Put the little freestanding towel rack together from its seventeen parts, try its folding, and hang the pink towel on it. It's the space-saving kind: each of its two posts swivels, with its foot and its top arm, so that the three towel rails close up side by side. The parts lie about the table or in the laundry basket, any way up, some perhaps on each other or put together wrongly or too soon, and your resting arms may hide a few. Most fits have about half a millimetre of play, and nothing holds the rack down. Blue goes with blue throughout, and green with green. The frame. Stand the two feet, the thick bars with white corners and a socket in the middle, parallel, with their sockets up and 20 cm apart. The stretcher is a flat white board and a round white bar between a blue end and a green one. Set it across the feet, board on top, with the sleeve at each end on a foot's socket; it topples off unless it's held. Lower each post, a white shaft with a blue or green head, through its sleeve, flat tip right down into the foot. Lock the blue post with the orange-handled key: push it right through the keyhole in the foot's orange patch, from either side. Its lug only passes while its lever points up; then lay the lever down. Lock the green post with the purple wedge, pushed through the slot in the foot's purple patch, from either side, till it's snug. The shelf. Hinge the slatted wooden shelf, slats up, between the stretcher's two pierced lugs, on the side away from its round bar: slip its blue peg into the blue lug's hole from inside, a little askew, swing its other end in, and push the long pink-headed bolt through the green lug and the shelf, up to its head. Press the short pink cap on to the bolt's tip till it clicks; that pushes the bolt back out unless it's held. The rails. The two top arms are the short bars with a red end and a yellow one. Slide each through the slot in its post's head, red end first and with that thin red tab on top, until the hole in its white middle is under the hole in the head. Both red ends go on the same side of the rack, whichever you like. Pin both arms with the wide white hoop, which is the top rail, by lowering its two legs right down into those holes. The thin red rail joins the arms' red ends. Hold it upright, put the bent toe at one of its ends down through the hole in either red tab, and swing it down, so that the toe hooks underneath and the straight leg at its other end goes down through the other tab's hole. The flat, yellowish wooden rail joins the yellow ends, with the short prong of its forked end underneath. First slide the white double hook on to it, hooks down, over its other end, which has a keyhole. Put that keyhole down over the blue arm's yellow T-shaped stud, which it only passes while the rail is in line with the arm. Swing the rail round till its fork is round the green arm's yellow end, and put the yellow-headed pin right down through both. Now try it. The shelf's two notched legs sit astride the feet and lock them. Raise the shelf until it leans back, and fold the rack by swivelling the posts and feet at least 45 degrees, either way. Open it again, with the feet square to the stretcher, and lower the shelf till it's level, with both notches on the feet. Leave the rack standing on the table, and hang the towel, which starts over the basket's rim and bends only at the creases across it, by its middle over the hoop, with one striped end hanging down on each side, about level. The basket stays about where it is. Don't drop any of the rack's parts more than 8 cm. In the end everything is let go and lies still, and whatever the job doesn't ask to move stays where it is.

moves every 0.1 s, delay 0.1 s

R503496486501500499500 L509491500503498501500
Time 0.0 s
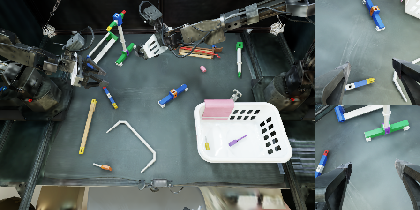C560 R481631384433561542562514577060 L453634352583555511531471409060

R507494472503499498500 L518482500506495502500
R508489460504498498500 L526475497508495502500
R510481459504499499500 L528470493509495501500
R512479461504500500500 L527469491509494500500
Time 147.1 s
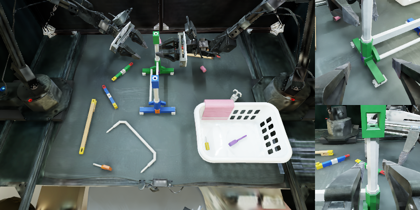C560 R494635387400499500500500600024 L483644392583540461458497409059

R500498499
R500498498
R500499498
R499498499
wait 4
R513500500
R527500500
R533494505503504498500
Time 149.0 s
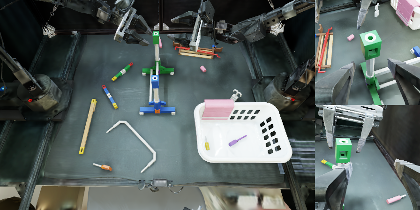C560 R509614396406508532529476593059 L492620388589540477475501403046

R530470474491508490500 L526431495504484488500
R528480467489502492500 L524440497503485488500
R523488464488497494500 L520450500502486489500
R521493464489495494500 L518455501502487490500
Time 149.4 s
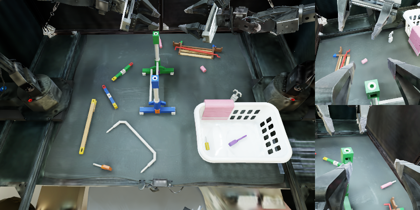C560 R519602389410519538534479592059 L500599386595530495493507400046

R513499475492496495500 L513469502501491493500
R512500473492494495500 L512472501501490494500
R513501468492492495500 L513472501501488495500
R515498461491490496500 L515469500501487495500
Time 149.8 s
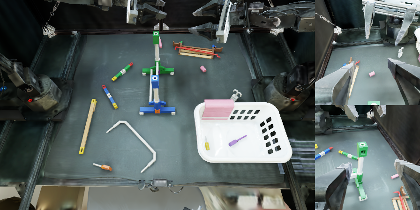C560 R525598379409526532529486595059 L505590386597523508507507400046

R510501471493492497500 L511474498502491495500
R510501471493490497500 L509482498501491498500
R512501468492489497500 L509487498499489500500
R514500461490487497500 L511490496499487502500
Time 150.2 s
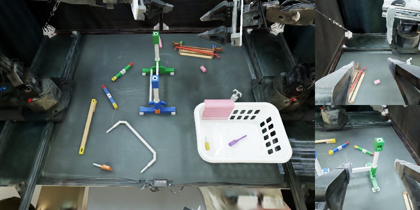C560 R530595368407530520518491598059 L509584386596520521520507402046

R510501470492491497500 L509492496500491502500
R504505483496495497500 L507501490498490507500
R499508493498497497500 L505508484496487511500
R498508497499498498500 L501516472493488515500
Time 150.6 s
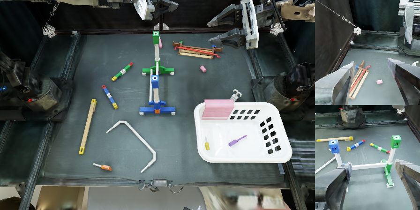C560 R534593360405531510509497600059 L511583384591525533533507406046

R498509499498499497500 L498520465493491517500
R498509500498500497500 L497514475496495513500
R498508501 L494513476497497513500
R498507501 L492514474497498514500
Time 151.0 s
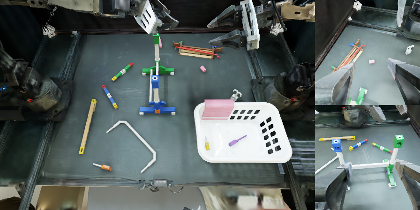C560 R534593359405532508508498600059 L510590373581544539541505409046

R498505500 L492514473497499513500
R499503501 L491514469497501513500
L489515468497502514500
L489514470497502513500
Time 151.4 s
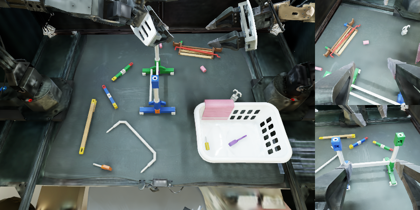C560 R533595359406533508508499600059 L506596363572560536541507409046

L488514468498503514500
L487514467498504514500
L488514468498504514500
L487514467498505513500
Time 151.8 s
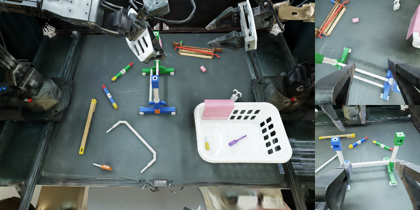C560 R533595359406533508508499600059 L501602351561573531536509407046

L486514467498506513500
L486514468499506513500
L485514467499506513500
L485514467499507513500
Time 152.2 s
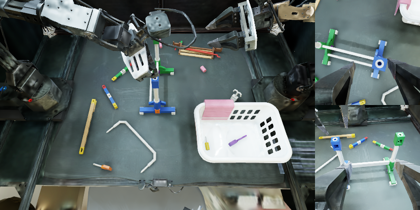C560 R533595359406533508508499600059 L495608339549584524528511405046

L485514467498507513500
L485514467498507513500
L484515467499508513500
L484514467499508512500
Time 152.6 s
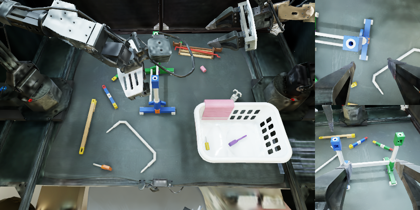C560 R533595359406533508508499600059 L489614327536592517518511402046

L484515467499508512500
L484515467499508512500
L484516467499509512500
L490510480500506507500
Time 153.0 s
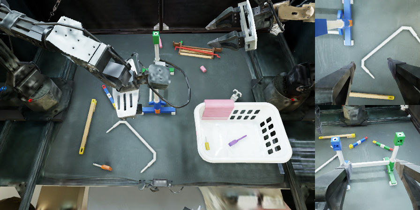C560 R533595359406533508508499600059 L483621315522597511507510401046

L490510479500506507500
L488514476500506509500
L485518470499508511500
L489512477500506507500
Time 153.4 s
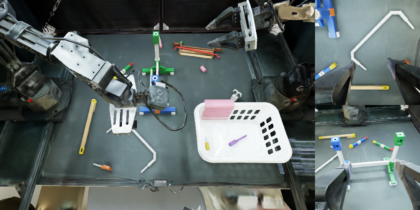C560 R533595359406533508508499600059 L478626306512599508499509400046

L489513479500506507500
L487515476500507508500
L484519472500508510500
L487513478500506507500
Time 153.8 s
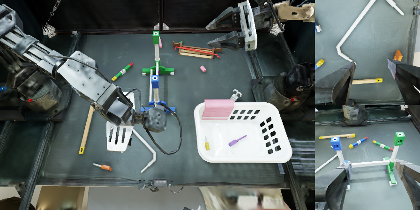C560 R533595359406533508508499600059 L473632298501600507491507401046

L487513479500506507500
L485515478500506509500
L482518476500507510500
L484512480500506507500
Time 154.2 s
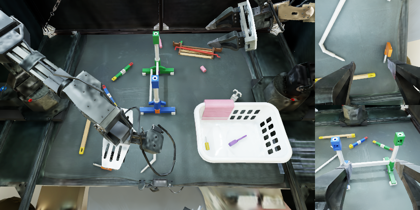C560 R533595359406533508508499600059 L468639290491599506484505401046

L487510483500505505500
L489508487500505505500
L490507488500505505500
L490505490500504504500
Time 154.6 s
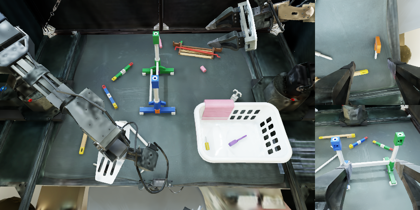C560 R533595359406533508508499600059 L463643284483598506478502402046

L492504491500503503500
L494503493500503502500
L495502494500503502500
L496502495501503502500
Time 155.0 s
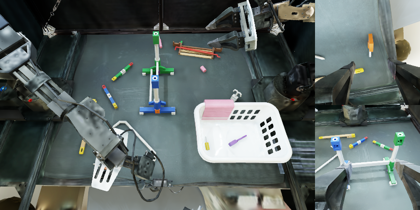C560 R533595359406533508508499600059 L460646280478597506475501403046

L496501495501502502500
L496501495500503502500
L497500496
L500498498
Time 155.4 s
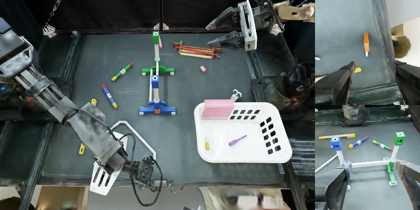C560 R533595359406533508508499600059 L458647279475597507474500404046

L501497499
L501497500
L501497500
L501497500
L501497500
L501498500
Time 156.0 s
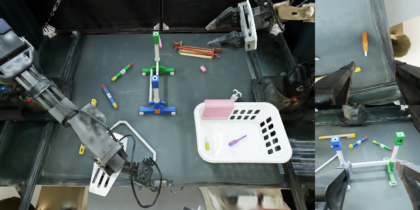C560 R533595359406533508508499600059 L458647278475597507473499404046

hold
hold
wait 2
L497514503500500500485
L495526506501499500485
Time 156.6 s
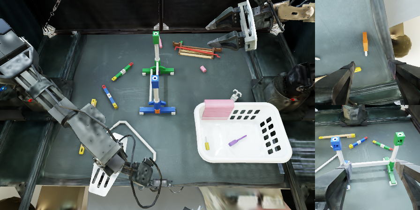C560 R533595359406533508508499600059 L458647278475597507472500404043

L493530507501499501491
L493528507
L493526507
L493523506
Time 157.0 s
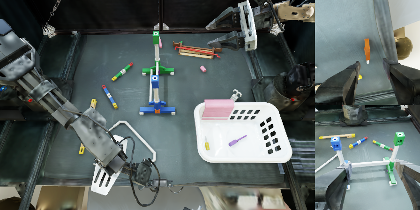C560 R533595359406533508508499600059 L457655279476597507473500404031

L493520505
L494518505
L495512504
L495511504
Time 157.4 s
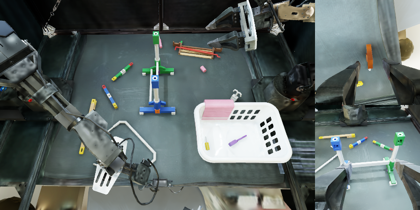C560 R533595359406533508508499600059 L456660280476597507473500404031

L494512504
L494514504
L494514504
L494512503
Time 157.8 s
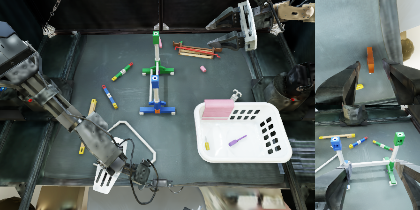C560 R533595359406533508508499600059 L456662281476597507473500404031

L494509503
L495507503
L495506503
L495506503
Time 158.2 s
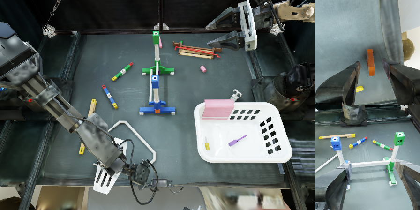C560 R533595359406533508508499600059 L455664281476597507473500404031

L496505502
L498502501
hold
hold
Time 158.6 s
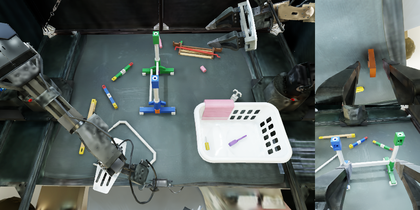C560 R533595359406533508508499600059 L454665281475597507473500404031

hold
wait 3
L501500500501500500469
L500500500500500500469
L501500499500500499483
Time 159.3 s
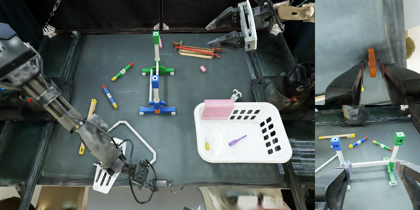C560 R533595359406533508508499600059 L454665281475596508473500404013

L501500499500500499494
L501500500500500500494
L501500500500500500494
L501499499
R496514501502497493500 L501487499
R492529502504494486500 L501474499
R493525502503495488500 L502475498
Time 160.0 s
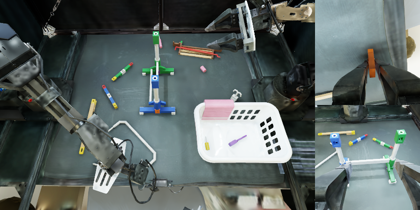C560 R533598359408538507505496600059 L453664282474596508472501404007

R493521502502494489500 L504466498499501498494
R493524501502492487500 L505459500498503498494
R493519501501493489500 L505462500498502497494
R494524499500490488500 L513475506497510497494
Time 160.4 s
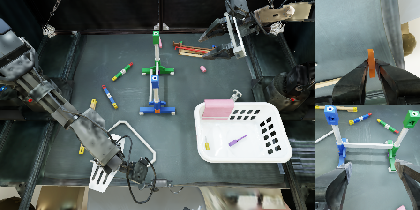C560 R531609360415553501496492600059 L454655282474596509471501404007

R493527499499487487500 L521487511497517496494
R494531498497485486500 L526493515497521496494
R495532497496484487500 L529497518498521497494
R495529495494482489500 L530501519499521498494
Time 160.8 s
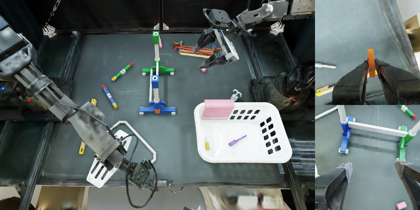C560 R530622360428568487478495597059 L459651285479597512450500413007

R495527495493481491500 L529503519500521498494
R494523495491480495500 L528504519500522498494
R494520495489480498500 L528505520500522499494
R493516495487481501500 L529505519500521498494
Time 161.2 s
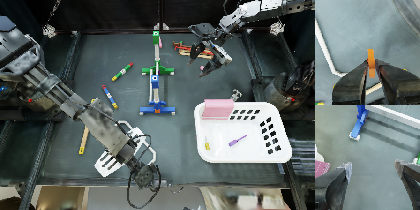C560 R529634358442574466455506589059 L468653292484597517427500431007

R493513495486482504500 L530505520500521498494
R492509498485483508500 L531506519501522499494
R491505500485485511500 L532506519501522499494
R490501504485487515500 L533508519501521499494
